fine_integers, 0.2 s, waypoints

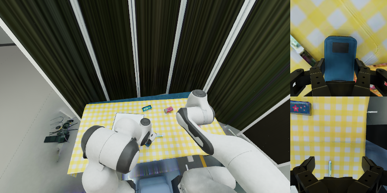R 337 -246 301, 0 -2 -100, -100 -1 0, 85. L 342 46 38, -1 1 -100, -75 66 1, 50. Camera -47 64 1071, 66 -4 -75, -8 -100 -2
33723,-24629,30147,22205,-21961,264,8498,34249,4623,3778,12834,-28600,-187,4966

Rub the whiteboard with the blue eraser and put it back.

33720,-24629,30143,22205,-21960,263,8500,34444,4534,2846,12839,-28678,-100,1205
